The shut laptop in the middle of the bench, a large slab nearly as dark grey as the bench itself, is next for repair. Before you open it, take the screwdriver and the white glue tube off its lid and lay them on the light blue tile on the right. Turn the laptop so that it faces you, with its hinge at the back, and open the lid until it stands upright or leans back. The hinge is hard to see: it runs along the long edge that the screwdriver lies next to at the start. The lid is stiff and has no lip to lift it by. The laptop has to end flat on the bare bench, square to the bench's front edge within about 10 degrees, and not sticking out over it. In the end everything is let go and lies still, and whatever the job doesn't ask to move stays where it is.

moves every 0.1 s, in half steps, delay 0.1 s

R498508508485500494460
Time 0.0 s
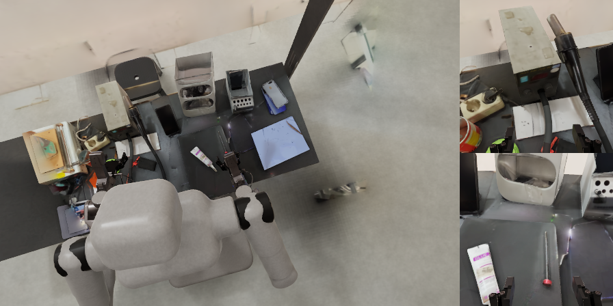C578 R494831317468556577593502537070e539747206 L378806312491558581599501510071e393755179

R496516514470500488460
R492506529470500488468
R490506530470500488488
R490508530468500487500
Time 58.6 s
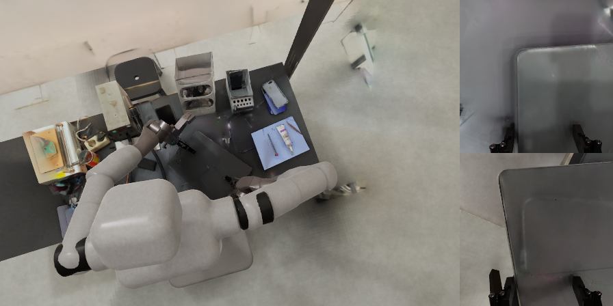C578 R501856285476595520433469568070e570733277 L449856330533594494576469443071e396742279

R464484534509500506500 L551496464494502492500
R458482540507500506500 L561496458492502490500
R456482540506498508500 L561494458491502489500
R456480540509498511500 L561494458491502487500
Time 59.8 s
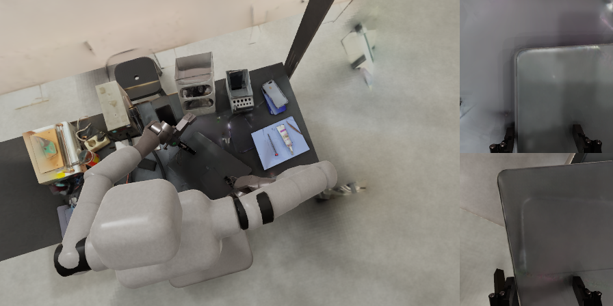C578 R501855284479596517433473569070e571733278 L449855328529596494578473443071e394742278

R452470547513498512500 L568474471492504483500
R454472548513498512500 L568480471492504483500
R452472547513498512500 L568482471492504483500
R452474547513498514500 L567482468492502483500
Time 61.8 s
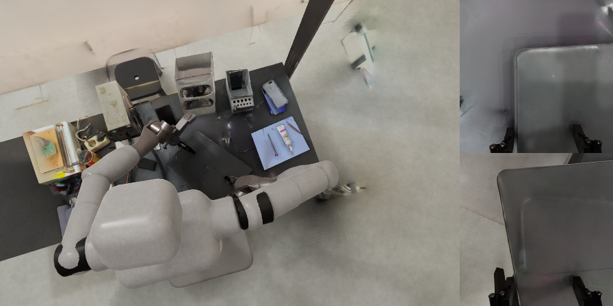C578 R501853284479596517433473569070e571732278 L449853329530595495577473443071e393742278

R453474550513498512500 L567482468492504485500
R452474547513498512500 L565484468492504485500
R452474547513498512500 L567484468492504483500
R452474547513498512500 L566484470492502483500
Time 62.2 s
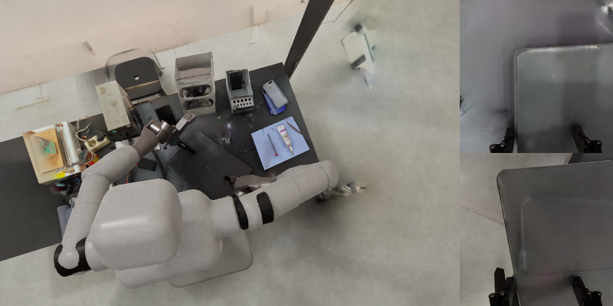C578 R501853284479596517433473569070e571732278 L449853329530595495577473443071e393742278

R450474547513496514500 L565484468492502485500
R450474547513496514500 L565484468492502485500
R452474547513498512500 L567482468492502483500
R453476550513498512500 L566482470492504483500
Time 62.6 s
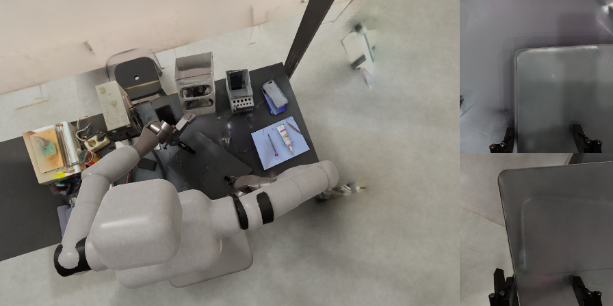C578 R501853284479596517433473569070e571732278 L449853329529595495578473443071e393742278

R452476547513498512500 L567482468492504483500
R452474547513498512500 L567484468492502485500
R452474547513498512500 L567484468492502485500
R452474547513498514500 L567482468492504483500
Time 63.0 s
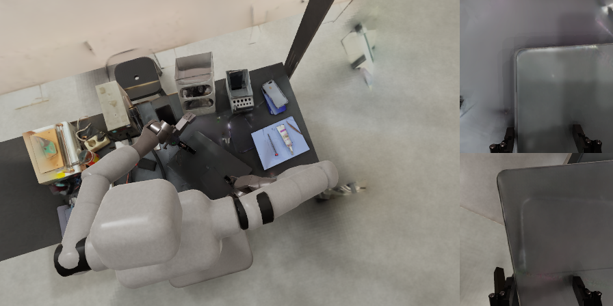C578 R501853284479596518433473569070e571732278 L449853329529595495578473443071e393742278

R453474545513498514500 L567482468492504483500
R452474547513498512500 L567482468492502483500
R455474552513494512500 L561482467492498483500
R458474555511488513500 L557482464492494483500
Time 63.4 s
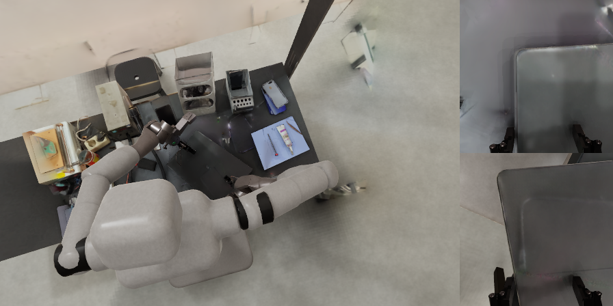C578 R501853284479596517433473569070e571731278 L449853329530595495578473443071e392742278

R467476560511480513500 L556482455490486483500
R478478567514478510500 L557480449490482483500
R483478572514472510500 L558478445492476483500
R482476574511466511500 L557476443495470482500
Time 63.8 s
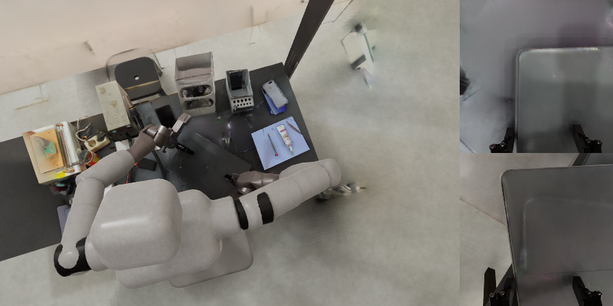C578 R503853287475596514425472559070e572729279 L446853326529596499585474454071e386745274

R481478578511464511500 L558474439493468479500
R477478579511464511500 L557472441493468479500
R467478576509464511500 L559472443495468480500
R461476574509466511500 L558472445497470481500
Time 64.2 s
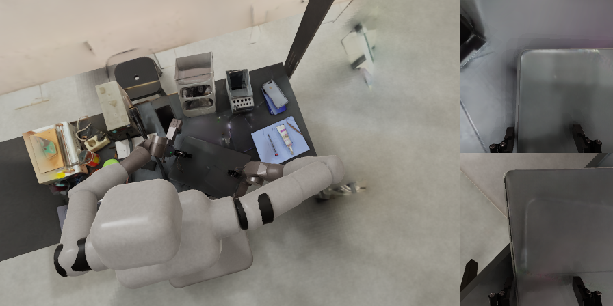C578 R507853294471596507412471538070e573725282 L443853320529595508593474476071e377752263

R453478572507466512500 L558472447497470481500e480522453
R446478568507464514500 L557472449497470481500e483518454
R439478566507464514500 L556470453498470483500
R433476563504464516500 L556470453498470483500
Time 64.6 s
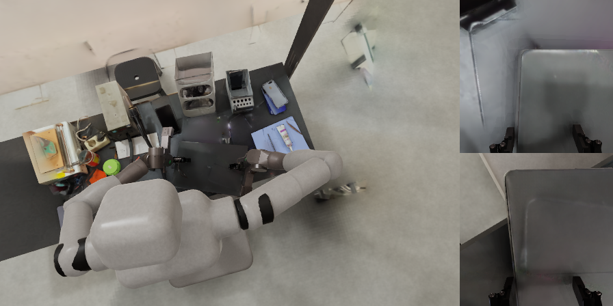C578 R509853304472596500405472515070e571724286 L441853313527595516596473500071e372756253

R426478559502464515500 L557470457499470481500
R423478556502466515500 L556470461501470482500
R419478546502470517500e468520527 L556468470503474482500
R420478536500474516500e469520523 L558468476503480482500
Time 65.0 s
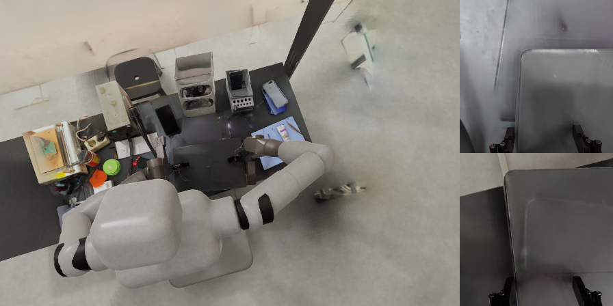C578 R508854313473596493404472492070e566726291 L440853305522595522593473523071e370759243

R420478526500482516500 L559468487503486482500
R421478516500486516500 L557468495502490484500
R425482509498492516500 L559472504504496485500
R430488500498496516500 L559476510505500483500
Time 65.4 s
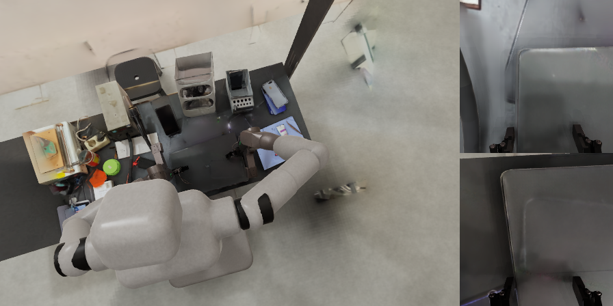C578 R505854319474596491406473481070e563728294 L439853301520595524590473534071e370760238

R437492495498498516500 L558480514505504483500
R440494492495498517500 L555482513506504485500
R453494491496498515500 L547482511506502485500
R464490494496498514500 L541482509504502485500
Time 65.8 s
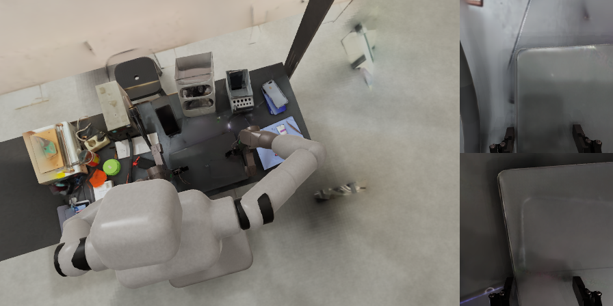C578 R505855320472596491406471480070e561729294 L439855301520595524590472534071e370760238

R467490493496498514500 L540482507504504485500
R471492494497498512500 L534482505504502486500
R476492496497498510500 L530484504503502488500
R480494497498500508500 L528486503503502488500
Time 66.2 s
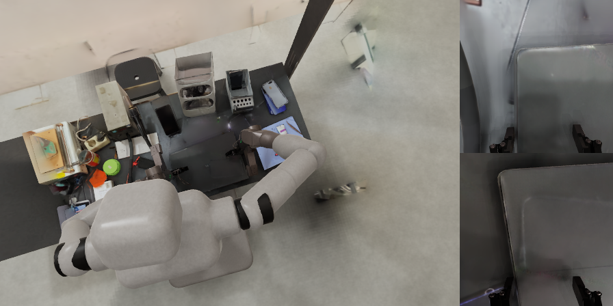C578 R505855320470595490407468480070e561730294 L439855301523594525589469534071e369760237

R482494497498500508500 L524488502503502490500
R486496498498500506500 L522490502502502492500
R490498499 L518492501502500492500
R494498500 L516494500502500492500
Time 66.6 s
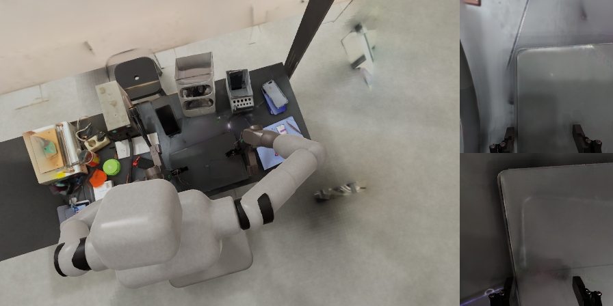C578 R505855320468594490408466480070e561729294 L439855300525594525589468533071e368760237

R492498500 L517494498502502494500
R492498500 L517494498
R492498500 L516492500
R492498500 L516492500
R492498500 L516494500
R492498500 L516494500
R492498500 L516492500
R492498500 L516492500
R500484500 L509482496
R510472503 L502470494
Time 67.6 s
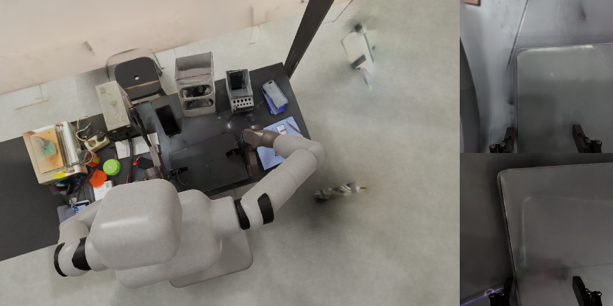C578 R505855320467594489408465480070e562729294 L439855300526593526588467533071e367759236

R510448503 L491448494
R511432505502504501500 L481432495
R501450496502518501500 L470428496502502501500
R496478484502528501500 L465430499503504503500
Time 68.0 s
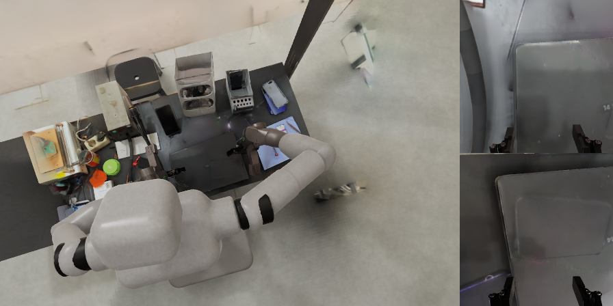C578 R505845320465593491408464483070e567724292 L437844298528593525588465532071e362756234

R496494478500518500500 L475452501
R497500474500520500500 L466460503506510508500
R492500475502532501500 L451458499507518514500
R497502472498522499500 L461468500506514510500
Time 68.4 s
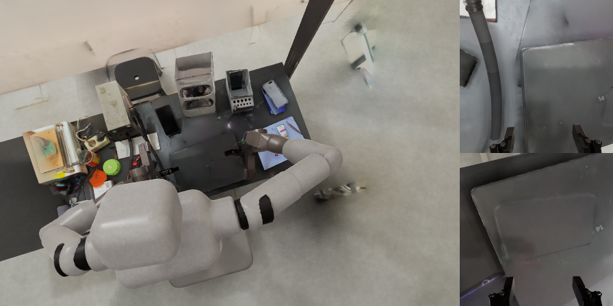C578 R503843317463593499407463499070e571721288 L430835298525593526591469526071e355752232

R498504470498520499500 L459472499505516512500
R492502477502530499500 L445468496508522517500
R495502472500520500500 L456474501507516512500
R493502471498520499500 L455474498505516512500
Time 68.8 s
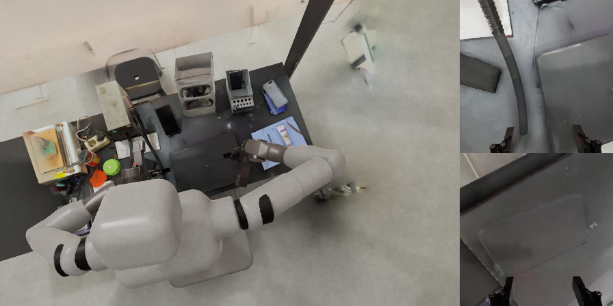C578 R501843313463593506409463516070e573721285 L421829297519594528596476513071e349746232

R492502475500530500500 L445468496508522517500
R493502473500522500500 L454474500507516514500
R496504470498522499500 L459474497505516512500
R493502471500530500500 L447466496508520517500
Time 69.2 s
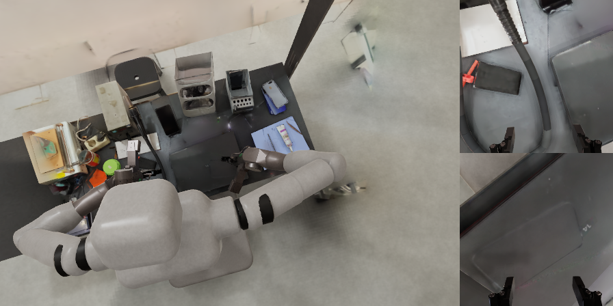C578 R499843309464592513413462531070e574722283 L412823297514595529599485500071e343740230

R493502471500520500500 L455472498507514514500
R494502469498520499500 L457474497505516512500
R491502471500530500500 L445468496506522516500
R489502472499520502500e500516484 L453474498505516514500
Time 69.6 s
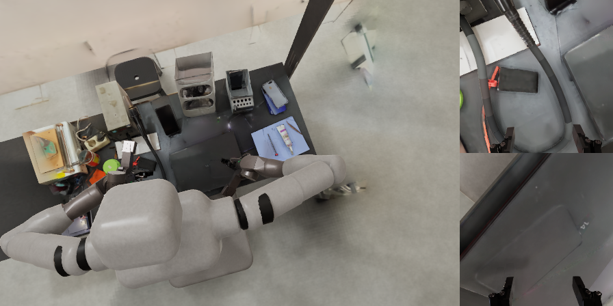C578 R498843305467592521420461546070e574723281 L403818296509594532599496486071e339733227

R488504468498522501500e499520481 L482488499503506505500
R489504470500532500500
R481502455499534502500
R481502455499534502500
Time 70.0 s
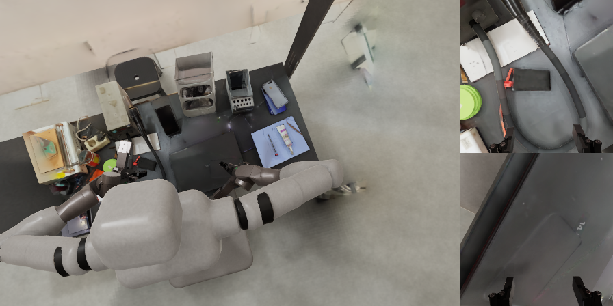C578 R496843300472592528432460561070e573728278 L398815296506594534598500481071e337729226

R480504457499536502500
R480504457499536504500
R487502470498520501500
R491502473498518501500
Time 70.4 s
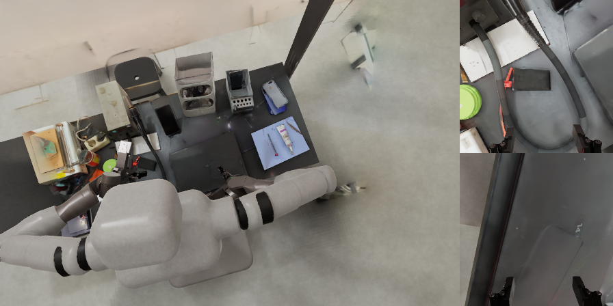C578 R492844294478591535449459576070e571735274 L398815296506594534598500481071e337729226

R491502479500522500500
R487502472499522502500
R491502481499512502500
R496502484498510499500
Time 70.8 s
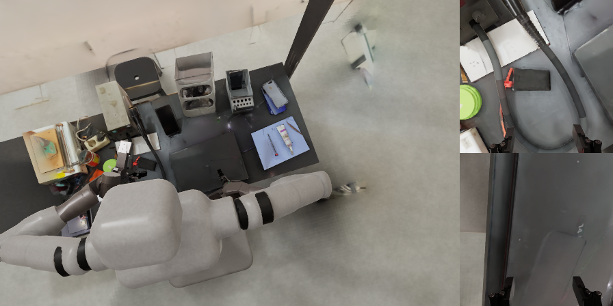C578 R490844290482591538461458582070e569739270 L398815296506594534598500481071e337729226

R497502489500512500500
R493502486499512502500e496518470
R496504484498512499500e494518467
R498504485498512499500
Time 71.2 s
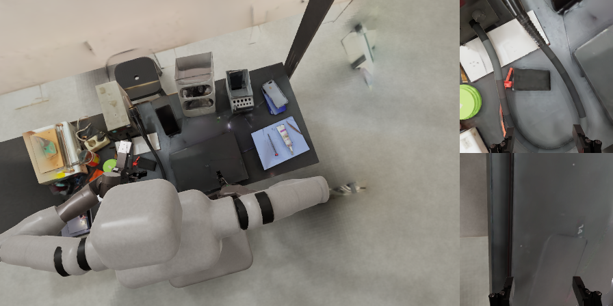C578 R489843288485590540468457584070e568742267 L398815296506594534598500481071e337729226

R496502484500512500500
R501502490500508500500
R500504492
hold
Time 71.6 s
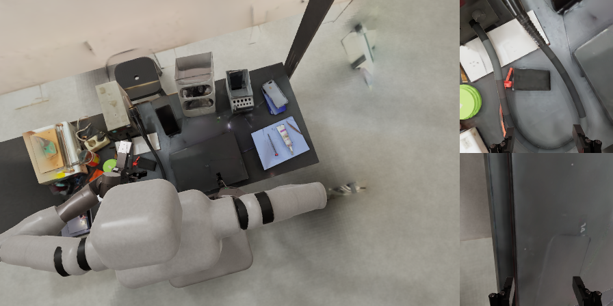C578 R489844286487590541473457586070e566745263 L398815296506594534598500481071e337729226

hold
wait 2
R501518502
R499536504
R500540508
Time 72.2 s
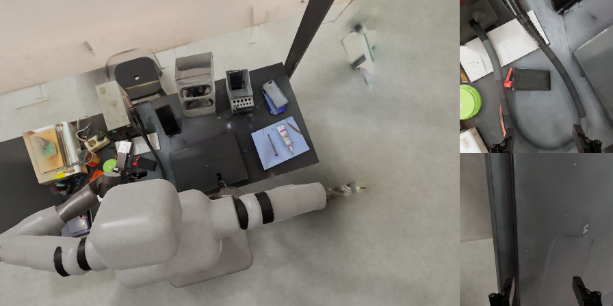C578 R488846286487590541473457586070e566746262 L398815296506594534598500481071e337729226

R499534510
R498526514
R495518517
R494508523
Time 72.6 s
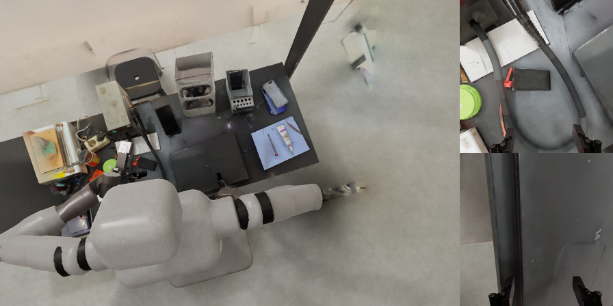C578 R488852288487591540473458587070e563748262 L398815296506594534598500481071e337729226

R493500525
R492492529e498502501
R489488532e498502501
R488480536508500502500
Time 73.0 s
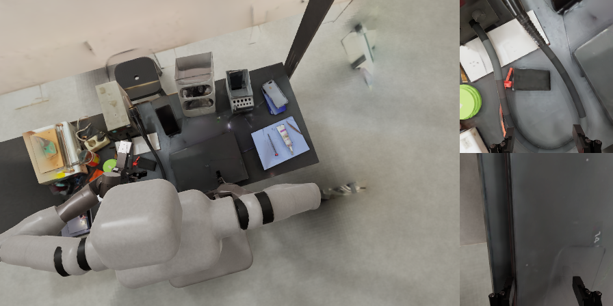C578 R488853290488592538473460588070e563749263 L398815296506594534598500481071e337729226

R488472538514500504500
R486458538517498505500
R486450536519498505500
R487444532519500507500e515488483
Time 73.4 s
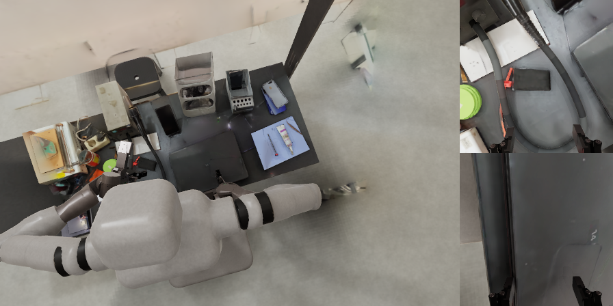C578 R487850291488591541473458586070e563748262 L398815296506594534598500481071e337729226

R488440528519500507500e518486480
R491458527513500506500
R503492497
hold
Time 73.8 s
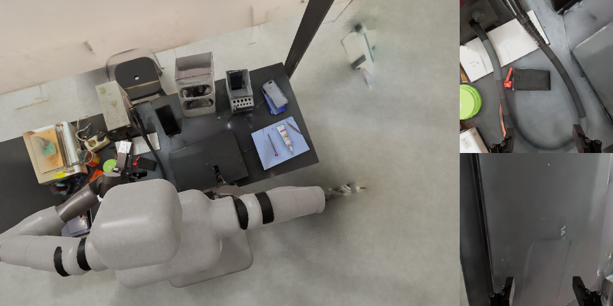C578 R485842295485586549474448582070e566746260 L398815296506594534598500481071e337729226

hold
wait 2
R507506481
R514514464
R514526462
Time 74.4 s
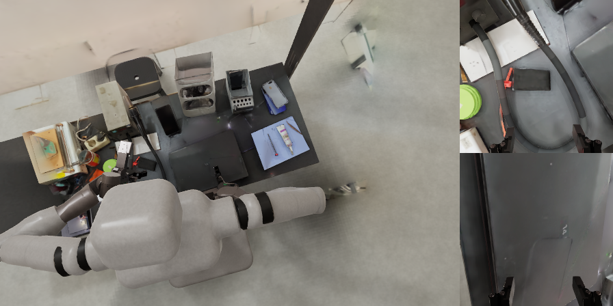C578 R486842294484585549474448582070e566746259 L398815296506594534598500481071e337729226

R512532472
R503534488
R501538498e485516477
R497528510e486514482
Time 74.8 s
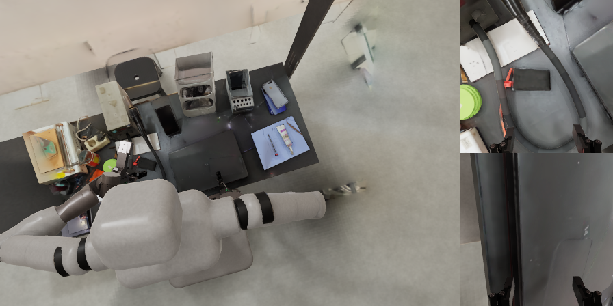C578 R488848289484586549474449582070e565747256 L398815296506594534598500481071e337729226

R499520512
R496508515
R493502519
R493498519
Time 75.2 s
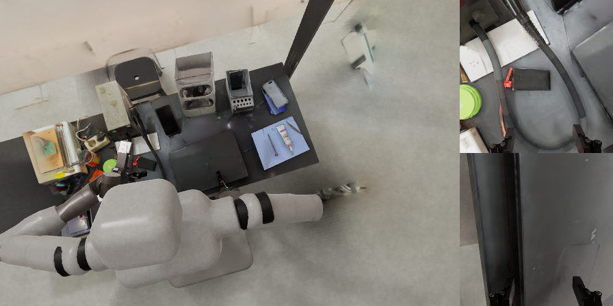C578 R487851291485586548474449582070e563749254 L398815296506594534598500481071e337729226

R493498517
R493494517
R493490519
R492484521
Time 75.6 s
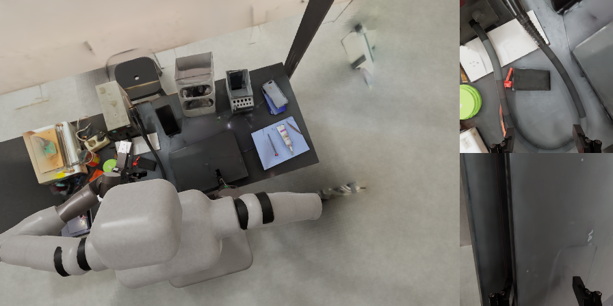C578 R487852292485587547474450583070e563749255 L398815296506594534598500481071e337729226

R490478522e501498496
R489468524506500502500e505496495
R491460525508500502500
R489452526507500504500
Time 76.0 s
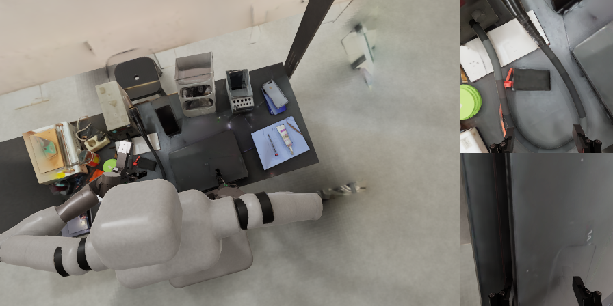C578 R487849293486587546473452583070e564749255 L398815296506594534598500481071e337729226

R488450528505500503500
R488454528506500502500
R488458528508500502500
R489470526508498502500e503496495
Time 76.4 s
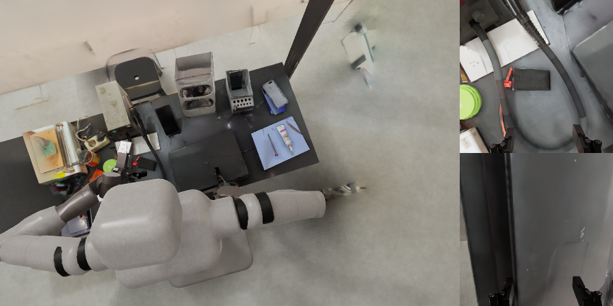C578 R487842294486588546474452584070e566747256 L398815296506594534598500481071e337729226

R491480525507498504500e502500492
R492486523507502504500
R492486523508502502500
R492486523508500502500
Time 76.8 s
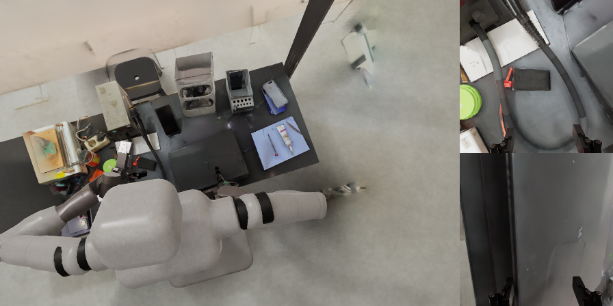C578 R486841294486588546473452583070e567746256 L398815296506594534598500481071e337729226

R492486523508500502500
R492486523508500502500
R492486523508500502500
R491480525508500502500
R491472527508500502500
R490458530507500504500
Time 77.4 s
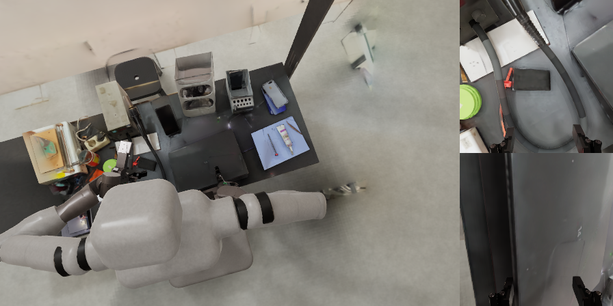C578 R486840294486587546474452583070e567746256 L398815296506594534598500481071e337729226

R486446536507500504500
R484434543506500502500
R482426551508498502500e507490514
R480424559509498505500e505490512
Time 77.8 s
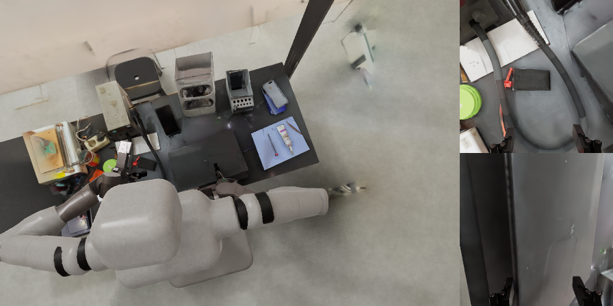C578 R486832297486588545473453584070e568744259 L398815296506594534598500481071e337729226

R481424563509500505500
R479424571512500503500
R475422576512500503500
R477424579512500503500e492504523
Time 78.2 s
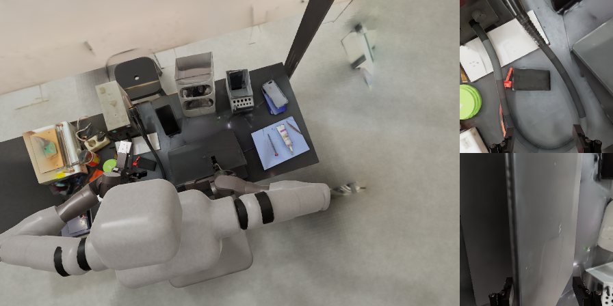C578 R483821303486589544473454584070e569742263 L398815296506594534598500481071e337729226

R478426581512500503500e490506516
R479432579512502503500
R479436577510502503500
R478438581510502503500
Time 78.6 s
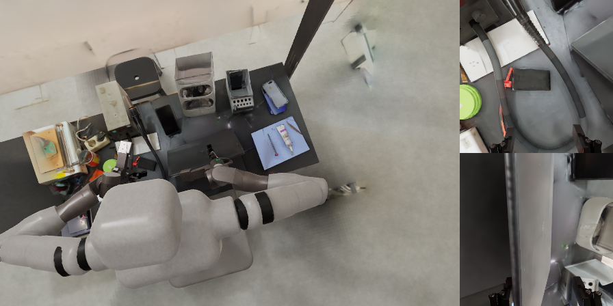C578 R480810313485588545473452584070e567743268 L398815296506594534598500481071e337729226

R478440583510502503500e478514527
R478448583508502502500e475516522
R481456580508502502500
R481462580508502502500
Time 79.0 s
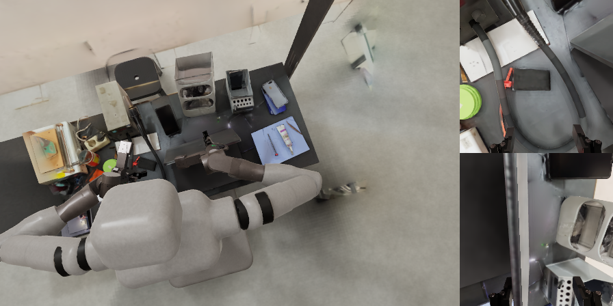C578 R476801326485587546473451583070e563745274 L398815296506594534598500481071e337729226

R481464580506502502500
R480468582506502502500
R480472582506502502500
R480478582
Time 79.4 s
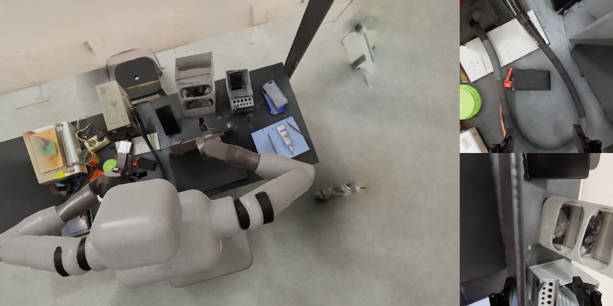C578 R472797338485587547473451583070e558746281 L398815296506594534598500481071e337729226

R481482580
R488486553e484488535
R489490547e489484534
R488492551
